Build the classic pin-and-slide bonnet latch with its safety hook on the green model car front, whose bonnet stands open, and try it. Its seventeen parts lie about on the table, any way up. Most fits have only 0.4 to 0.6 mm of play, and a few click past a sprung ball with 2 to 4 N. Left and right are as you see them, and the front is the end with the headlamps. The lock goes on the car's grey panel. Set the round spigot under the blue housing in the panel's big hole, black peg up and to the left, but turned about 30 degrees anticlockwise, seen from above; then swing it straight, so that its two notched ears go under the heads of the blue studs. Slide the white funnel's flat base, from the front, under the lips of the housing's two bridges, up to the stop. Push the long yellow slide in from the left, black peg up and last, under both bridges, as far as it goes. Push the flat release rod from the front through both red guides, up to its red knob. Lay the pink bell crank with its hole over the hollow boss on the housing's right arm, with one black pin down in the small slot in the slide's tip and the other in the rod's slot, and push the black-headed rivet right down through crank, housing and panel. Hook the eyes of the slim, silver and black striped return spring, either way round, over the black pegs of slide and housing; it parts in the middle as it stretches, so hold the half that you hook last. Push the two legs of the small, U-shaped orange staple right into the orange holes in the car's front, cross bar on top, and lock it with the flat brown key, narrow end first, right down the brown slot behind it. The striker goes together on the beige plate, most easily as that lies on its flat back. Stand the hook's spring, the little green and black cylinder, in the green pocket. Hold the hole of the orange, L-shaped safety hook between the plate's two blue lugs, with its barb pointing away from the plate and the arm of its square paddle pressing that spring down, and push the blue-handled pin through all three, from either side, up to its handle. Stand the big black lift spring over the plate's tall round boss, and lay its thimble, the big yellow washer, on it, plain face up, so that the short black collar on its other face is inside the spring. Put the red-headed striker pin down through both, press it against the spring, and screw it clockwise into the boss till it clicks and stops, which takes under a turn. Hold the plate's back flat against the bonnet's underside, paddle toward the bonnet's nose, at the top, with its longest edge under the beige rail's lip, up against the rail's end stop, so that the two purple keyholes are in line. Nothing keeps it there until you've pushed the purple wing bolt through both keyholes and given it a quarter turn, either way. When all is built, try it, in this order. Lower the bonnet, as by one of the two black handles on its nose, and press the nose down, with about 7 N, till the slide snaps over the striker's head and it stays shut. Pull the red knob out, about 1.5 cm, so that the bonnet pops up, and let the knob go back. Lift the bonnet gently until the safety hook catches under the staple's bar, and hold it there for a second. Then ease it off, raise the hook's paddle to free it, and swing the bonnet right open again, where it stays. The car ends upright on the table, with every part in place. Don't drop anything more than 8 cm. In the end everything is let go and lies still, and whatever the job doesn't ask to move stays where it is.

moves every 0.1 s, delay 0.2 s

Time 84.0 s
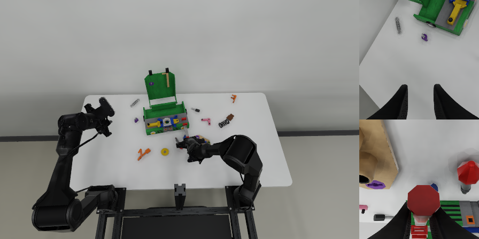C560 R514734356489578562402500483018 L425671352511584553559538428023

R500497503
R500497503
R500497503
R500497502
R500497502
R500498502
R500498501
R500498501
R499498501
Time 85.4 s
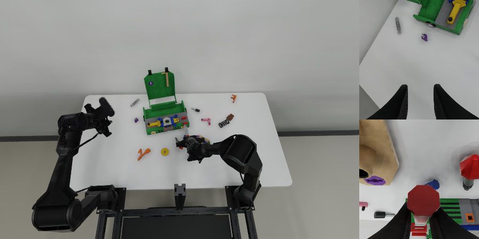C560 R514734357490577563401500483018 L425671352511584553559538428023

hold
R500502496499500500490 L505508517503492496500
R501503493 L509515534507485491500
R501502493 L519523550511478484500
R501503494 L526529557513476480500
R501504494 L537532556514478475507
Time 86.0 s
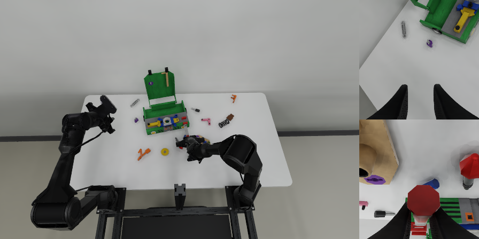C560 R513733357490576564401501483018 L427673358510580558567538436023

R502504494 L543533554514481472507
R502504494 L551536546513487470509
R502504494 L556537539512491469505
R502504494 L556538526508496470507
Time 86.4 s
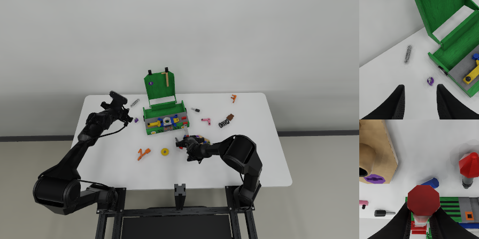C560 R513733357490576564401500484018 L439684376515568572588524460031

R502504494 L541527514504499477505
R502504494 L544529507502502476500
R502504495 L552536498498507473505
R501505495497499499490 L560545490495510468505
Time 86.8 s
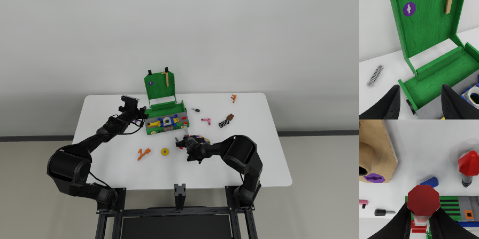C560 R513733357489576564401500484018 L455695385528555578594499467039

R501505495497499499490 L559546479490512466507
R501505495 L557543471487514467506
R500505496 L552537463484514468500
R500504496 L547533458481514470500
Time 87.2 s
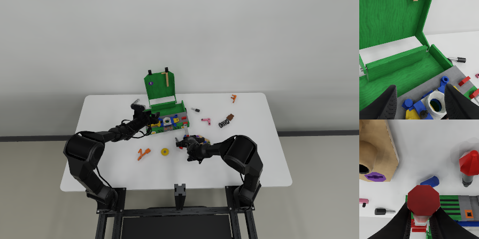C560 R514733357490576564401501483018 L472709383551547572586467461047

R499503497 L538526459481512474500
R500502498 L531520461482511477500
L520511473489507485500
L511505483494505492500
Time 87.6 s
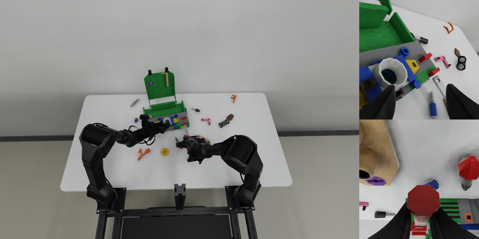C560 R514733356489577563401500483018 L485720372573539556565435461049

L506502490497503497500
L504503492498502499500
L503503492
L503503493
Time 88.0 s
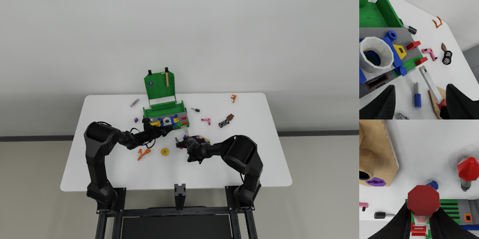C560 R514733356489577563401500483018 L488721368578536552558427464049

L502503494
L501502496
L501501497
hold
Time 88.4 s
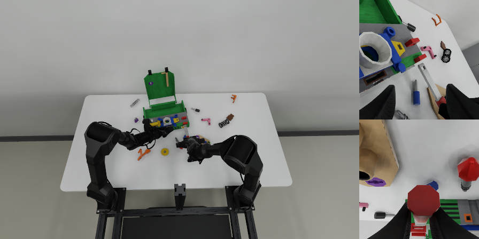C560 R514734356489577563401500483018 L489721367578536551557427464049

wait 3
R501500501
R502499501
R503499502
R503498503500500501490
R503497503
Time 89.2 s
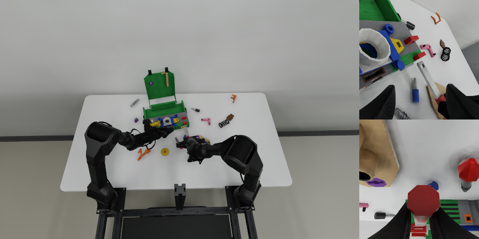C560 R514734356490577562401500483018 L489722367579536550557426463049

R502496503
R501497503
R500497503
R500497502
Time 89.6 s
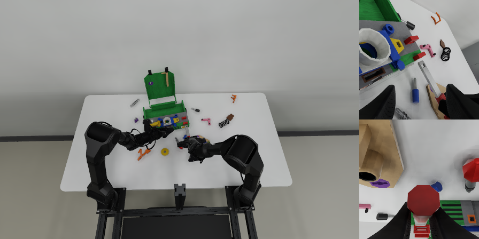C560 R515734356490578562401500483018 L489722367579536550557426463049

R500497502
R499497502
R499498502
hold
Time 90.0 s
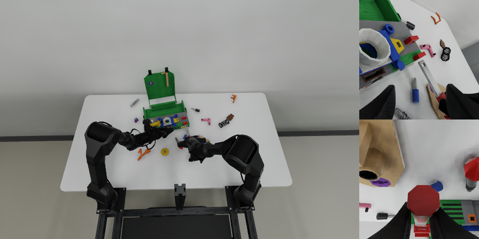C560 R515733357489578562401500483018 L489722367579536550557426463049

hold
hold
hold
R500499500
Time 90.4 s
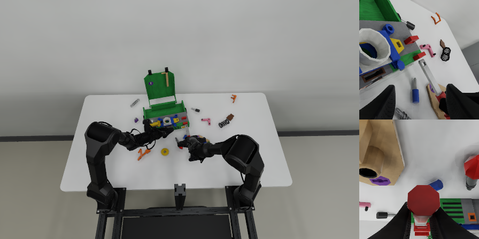C560 R515733357489577562401500483018 L489722367579536550557426463049

R500498501500500501490
R500499501
hold
hold
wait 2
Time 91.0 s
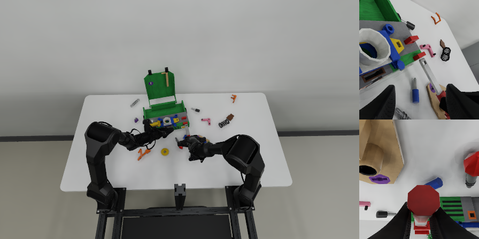C560 R515733357488577562401499483018 L489722367579536550557426463049

hold
R500500499
R500500499500501501490
hold
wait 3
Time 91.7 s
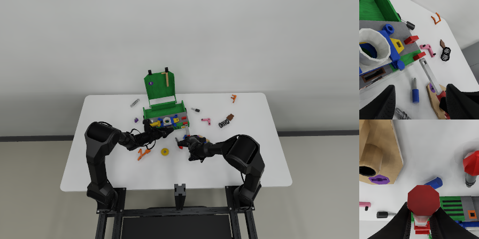C560 R515733357488577562401498484018 L489722367579536550557426463049

hold
hold
hold
R500500499
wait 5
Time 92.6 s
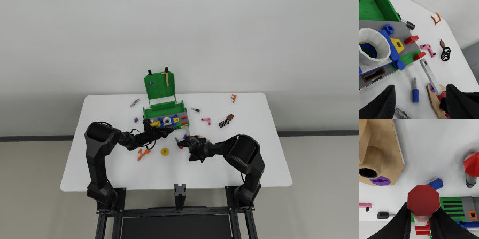C560 R515733357488577562401498484018 L489722367579536550557426463049

hold
R500500501
R500500502
R500500503
R499500503
R499500503
R499501504
R498500507
R497500510
R497500512500499499490
R497502509
R498501508
R498500508
R499501506
